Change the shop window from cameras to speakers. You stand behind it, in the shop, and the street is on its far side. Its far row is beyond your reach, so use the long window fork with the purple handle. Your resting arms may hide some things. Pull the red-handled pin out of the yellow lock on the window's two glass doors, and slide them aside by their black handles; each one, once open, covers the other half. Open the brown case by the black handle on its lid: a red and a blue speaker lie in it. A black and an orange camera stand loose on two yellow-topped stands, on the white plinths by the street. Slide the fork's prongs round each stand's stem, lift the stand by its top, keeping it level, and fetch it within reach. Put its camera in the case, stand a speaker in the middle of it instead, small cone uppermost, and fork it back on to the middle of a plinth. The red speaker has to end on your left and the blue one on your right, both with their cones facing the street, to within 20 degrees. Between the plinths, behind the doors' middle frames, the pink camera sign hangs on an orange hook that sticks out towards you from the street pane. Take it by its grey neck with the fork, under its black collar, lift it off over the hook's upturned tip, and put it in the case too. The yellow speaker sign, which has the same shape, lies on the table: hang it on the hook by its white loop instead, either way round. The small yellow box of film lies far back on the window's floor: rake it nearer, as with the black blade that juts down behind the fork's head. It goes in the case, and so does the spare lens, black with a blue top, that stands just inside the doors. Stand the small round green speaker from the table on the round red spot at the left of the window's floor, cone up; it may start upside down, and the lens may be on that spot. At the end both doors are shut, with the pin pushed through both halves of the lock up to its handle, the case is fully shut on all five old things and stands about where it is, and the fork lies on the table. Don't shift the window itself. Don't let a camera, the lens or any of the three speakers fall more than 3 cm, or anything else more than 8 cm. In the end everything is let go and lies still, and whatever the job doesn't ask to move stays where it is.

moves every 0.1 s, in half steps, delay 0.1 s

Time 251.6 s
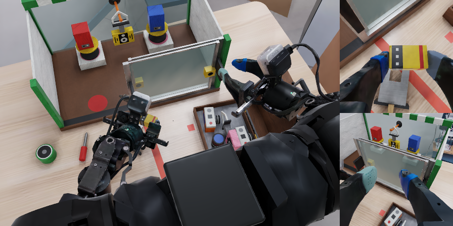C561 R530627349431521569571500570031e600575304 L490679345532564570591499459042e459632259

L552492492500524500490
L568490489500532500490
L557490491502526501490
L554492488502524501490
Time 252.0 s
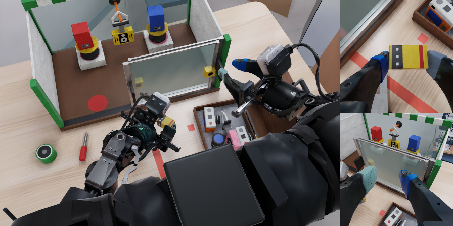C561 R530627349431521569571500570031e600575304 L502677343545564563582499442042e459632262

L563492485499530502490
L555494489500526500490
L555492491502526501490
L564494483499530502490
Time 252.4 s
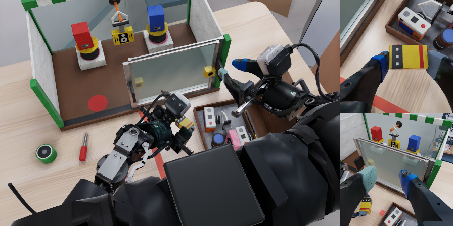C561 R530627349431521569571500570031e600575304 L513675341555564554570500428042e461632265

L556494487500526500490
L549494488501522498490
L543498488500520500490
L543498488501520503490
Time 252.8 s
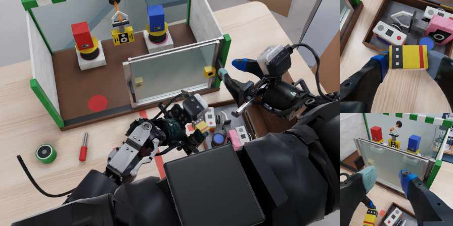C561 R530627349431521569571500570031e600575304 L523675338564564543556499417042e463632270

L530496494502514501490
L521500495500510500490e493490523
L519504494499510502490e493490525
L519504494501510503490
